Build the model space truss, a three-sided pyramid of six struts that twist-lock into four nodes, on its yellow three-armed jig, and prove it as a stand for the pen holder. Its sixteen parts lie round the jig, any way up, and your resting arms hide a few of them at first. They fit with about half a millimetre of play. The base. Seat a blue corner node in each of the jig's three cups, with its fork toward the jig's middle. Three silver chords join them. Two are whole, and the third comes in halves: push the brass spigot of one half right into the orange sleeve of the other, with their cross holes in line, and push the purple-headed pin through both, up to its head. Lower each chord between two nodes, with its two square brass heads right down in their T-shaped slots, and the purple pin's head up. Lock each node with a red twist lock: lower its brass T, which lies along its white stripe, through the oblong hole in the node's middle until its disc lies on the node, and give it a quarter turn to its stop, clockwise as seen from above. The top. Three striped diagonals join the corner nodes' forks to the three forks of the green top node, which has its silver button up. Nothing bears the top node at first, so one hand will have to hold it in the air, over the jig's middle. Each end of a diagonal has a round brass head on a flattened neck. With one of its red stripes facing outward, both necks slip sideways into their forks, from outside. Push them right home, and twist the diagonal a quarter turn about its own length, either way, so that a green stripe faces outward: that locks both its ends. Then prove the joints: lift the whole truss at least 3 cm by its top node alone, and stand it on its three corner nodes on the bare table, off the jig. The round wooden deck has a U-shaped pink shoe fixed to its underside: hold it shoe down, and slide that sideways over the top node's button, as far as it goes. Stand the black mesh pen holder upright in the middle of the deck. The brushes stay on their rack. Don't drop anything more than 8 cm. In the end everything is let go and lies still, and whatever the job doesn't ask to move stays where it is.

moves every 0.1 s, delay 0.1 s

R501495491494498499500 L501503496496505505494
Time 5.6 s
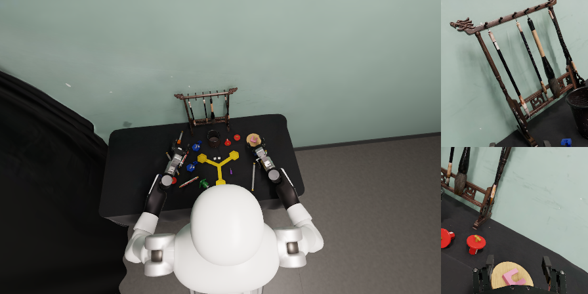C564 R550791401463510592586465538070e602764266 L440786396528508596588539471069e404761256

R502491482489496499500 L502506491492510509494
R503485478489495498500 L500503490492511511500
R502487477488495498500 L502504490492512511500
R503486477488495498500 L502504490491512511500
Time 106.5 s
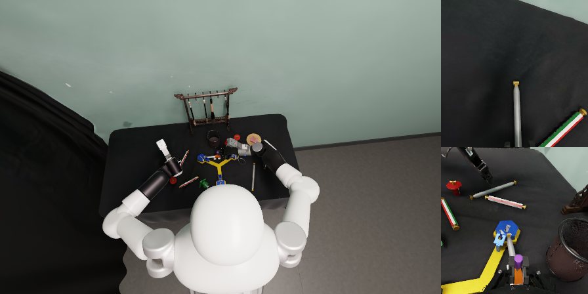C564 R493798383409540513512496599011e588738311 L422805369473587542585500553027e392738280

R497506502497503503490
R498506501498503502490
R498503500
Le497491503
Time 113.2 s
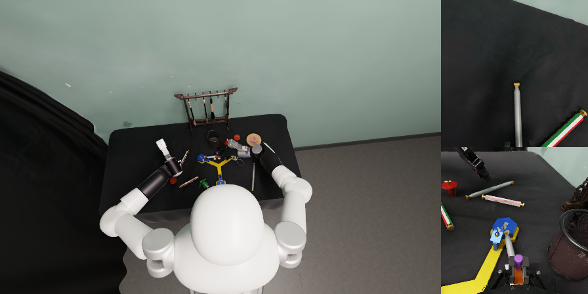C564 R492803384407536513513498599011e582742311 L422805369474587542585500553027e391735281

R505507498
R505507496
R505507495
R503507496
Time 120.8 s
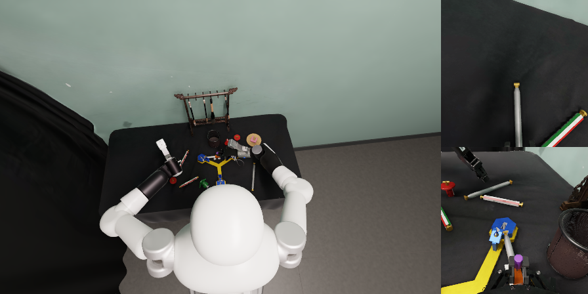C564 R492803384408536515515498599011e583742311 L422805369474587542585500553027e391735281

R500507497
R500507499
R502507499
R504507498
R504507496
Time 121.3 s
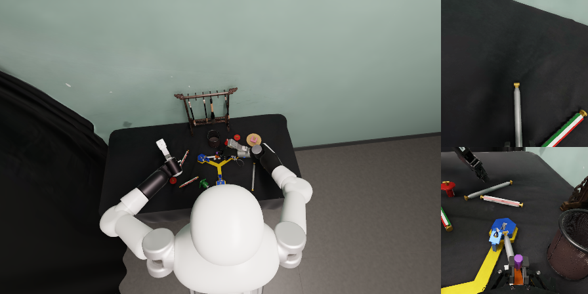C564 R492803384408535514515498599011e582742311 L422805369474587542585500553027e391735281

R504507495
R503507496
R502507498
R502507498
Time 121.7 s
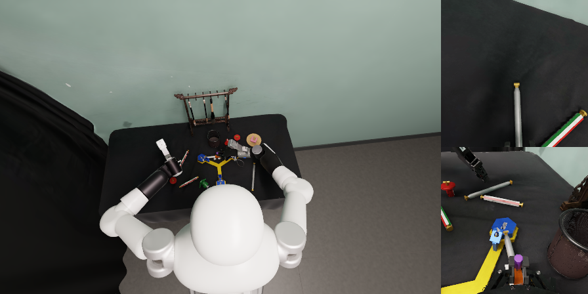C564 R492803384408535515515498599011e583742311 L422805369474587542585500553027e391735281

R502507498
R502507498
R502507498
R502507498
R502507498
R502507498
R502507498
R502507498
R502507498
R502507498
R502507498
R502507498
R502490498
R502472498
R505471497504495493490
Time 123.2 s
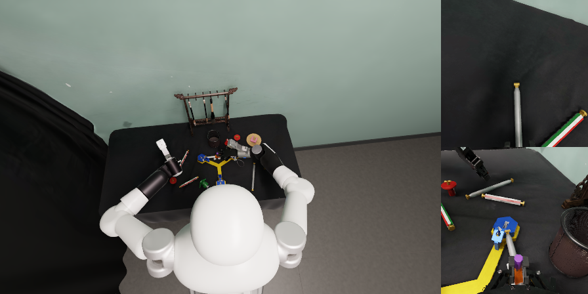C564 R494799382409540513513499599011e586739311 L422805369474587542585500553027e391735281

R506478497508491489490
R507487496508490487490
R508492495508490486490
R507493495508490486490
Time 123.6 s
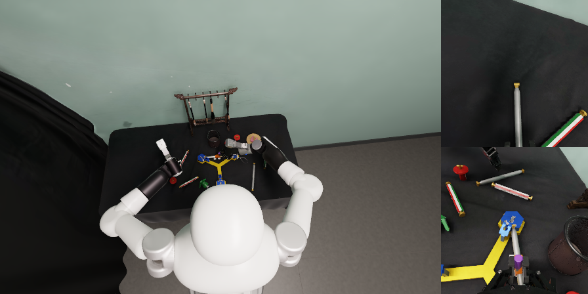C564 R498797380418557506498487599011e591731313 L422805369474587542585500553027e391735281

R506493495508489486490
R506493495508489486490
R506493495508490486490
R505493494508490486490
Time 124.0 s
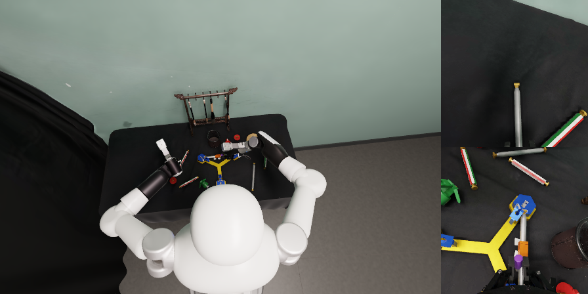C564 R502797377432574502479478595011e591723315 L422805369474587542585500553027e391735281

R506494494508489486490
R506494494508489486490
R505494494508489485490
R504494494508489485490
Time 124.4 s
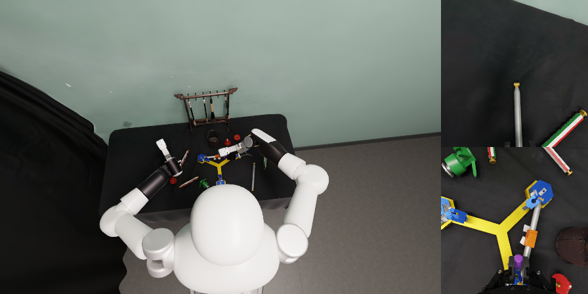C564 R506797375451587503460474588011e590716317 L422805369474587542585500553027e391735281

R504494494508489486490e495488504
R505496493508489486490e495489503
R504496492507489486490
R504498492507489486490
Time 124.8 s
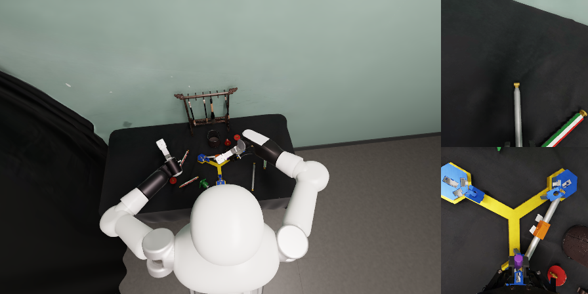C564 R510798373468595507444476579011e588712319 L422805369474587542585500553027e391735281

R504499493507489486490
R505501492507489485490
R505502493508489485490
R505505492507489486490
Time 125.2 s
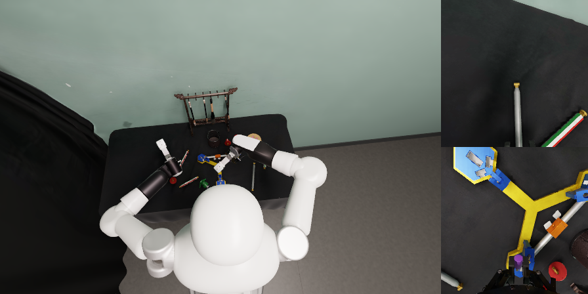C564 R514800370491598516427482565011e583706321 L422805369474587542585500553027e391735281

R505508492507489485490
R505512492507489485490
R505515491507489485490
R505517492506491486490
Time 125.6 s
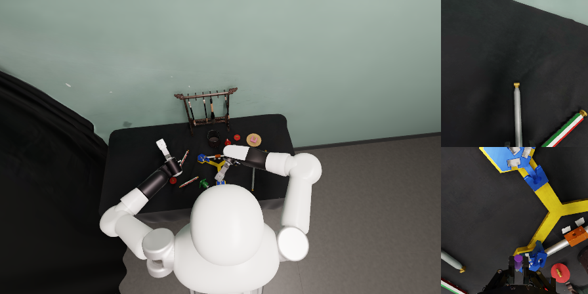C564 R518805368509596527415493553011e576705322 L422805369474587542585500553027e391735281

R503517493504492489490
R502515494503493492490
R501513495502496495490e486498502
R498511496e489499502
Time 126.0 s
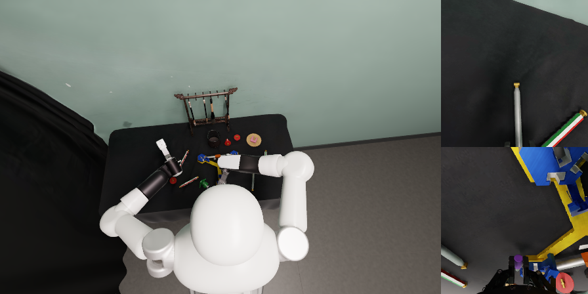C564 R520812366517593533411500546011e571706323 L422805369474587542585500553027e391735281

R497507500
R498506501
R498507499
R498506499
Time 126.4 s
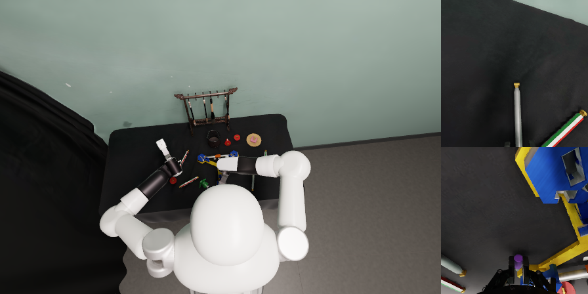C564 R520815366517593533411500546011e568707324 L422805369474587542585500553027e391735281

R498506499
R498504500
R498501500
R497499500
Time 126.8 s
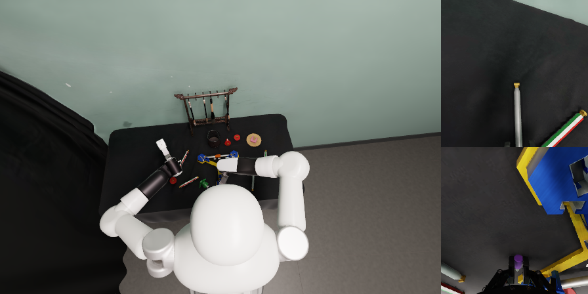C564 R520816366517593533411500546011e568708324 L422805369474587542585500553027e391735281

R497499500
R497499500
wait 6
R500500500500500500515 L509491502500508500500
R500500500500500500515 L517482504499515501500
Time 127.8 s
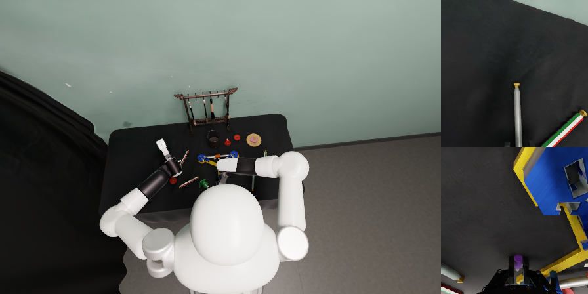C564 R519816366517593533411500546017e568706324 L424803370477587544589501546027e391733281

R498485497500500500513 L517479504499516501500
R497471494 L516482504500515500500
R496469495 L512486503500511500500
R499478495496505506500 L514488503499513501500e497485506
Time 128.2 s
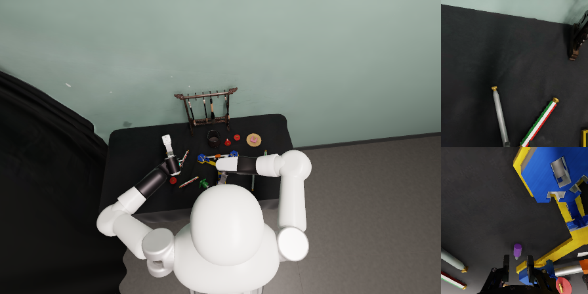C564 R518808364517593533411500546025e571703323 L430797371484587546595501530027e390730282

R500484494493510512500 L519488504499517501500e497484507
R503487497493512514500 L518488506500518501500
R502491496492512514500 L519491505500518501500
R502493496492512514500e525501492 L518495504499518501500
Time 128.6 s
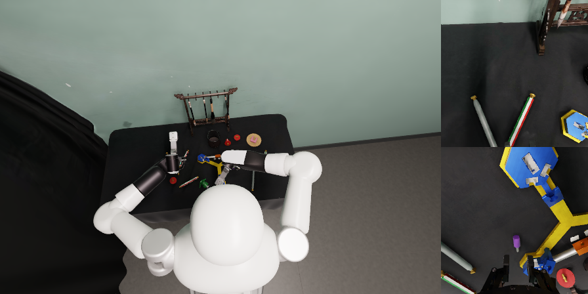C564 R517802362501598518422489562025e581702321 L439792373498588548600503500027e389726284

R502493496492512514500e524502492 L519496505499518501500
R504492498493511513500 L519497505499517501500
R503492498493512513500 L520498505499517501500
R503494496492512513500 L519499505499517501500
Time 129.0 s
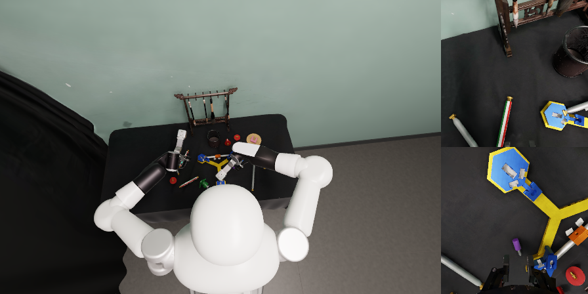C564 R518799360486599509435484574025e590703318 L446791375508588546597504477027e390725286

R503494496492511514500 L519500504498518501500
R504494497492512514500 L519500504498518501500
R504494497492513513500 L519499505499517501500
R503494497492512513500 L520500505499517501500e507482515
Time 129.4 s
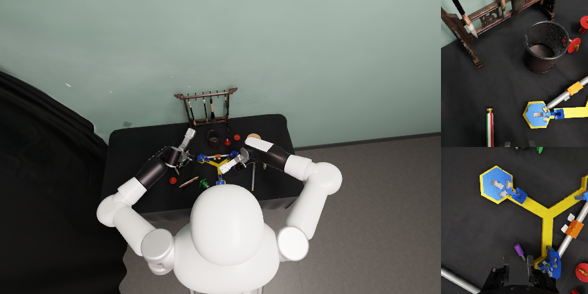C564 R518796359467594501452482586025e599707313 L454791376518590541588504452027e393722291

R503494497492511513500 L520500505499518501500e508477517
R503494497492512513500 L517499507500518502500
R503494496492512513500 L517500506499517501500
R504494496492512513500 L519502505499517501500
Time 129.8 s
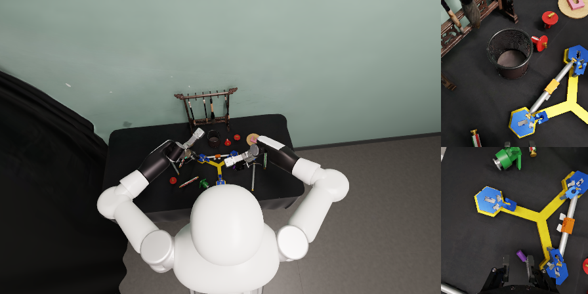C564 R518792358447584497473486595025e607711307 L464792378529590531569503428027e398715298

R503494496492512513500 L518503506500517502500
R503494495492511514500 L519505505499518502500
R503494494492511514500 L519506505499518501500e522486518
R503495495491512513500 L519509506499518501500
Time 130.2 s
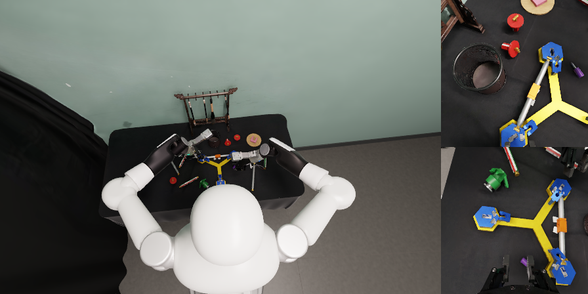C564 R518789357432573498489493599025e613715302 L471794380535591523550502414027e404711304

R502495494491511513500 L517512506499518502500
R502495495493510512500 L517516505500516502500
R503497495494509510500 L515518504500513501500
R502498495495507508500 L512517501499511501500
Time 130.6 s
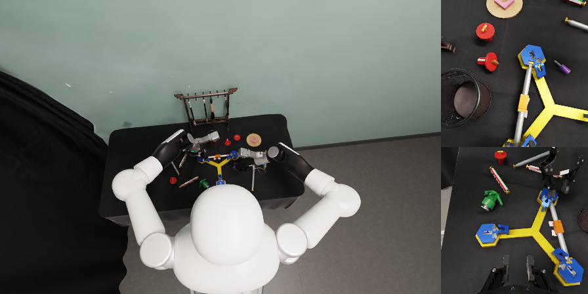C564 R519786356420560502505503600025e617717296 L478799382538591514528502404027e414710310

R501500496497503504500 L506511500499506501500
R501499496497502503500 L505508501499504501500
R500497497497503504500 L505509501500505501500
R501499497497503504500e504507492 L506510500500506501500
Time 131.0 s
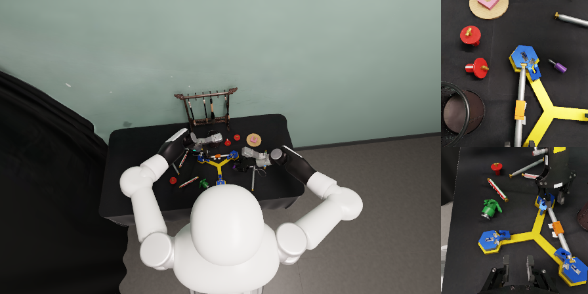C564 R519784355416554504511508599025e619719293 L481803383538592509519502402027e420712313

R500500497498503504500e503507493 L505509500499505500500
R501501496498503503500 L505508501499504500500
R501500496497502503500 L504508501500504501500
R500499497498502503500 L504507500500504501500
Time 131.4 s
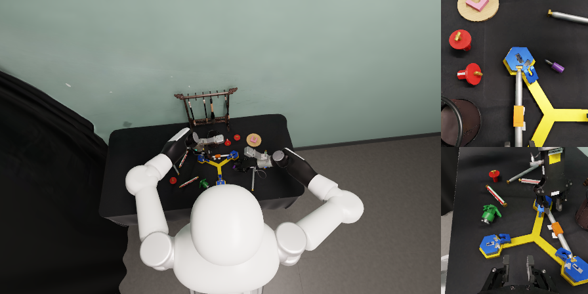C564 R519784355414550506514512598025e620720292 L483806383538592506512502401027e424713314

R501500498498502502500 L504506499499503500500
R501500498 L502504500
R500500498 L500503500
R500501498 L500502499
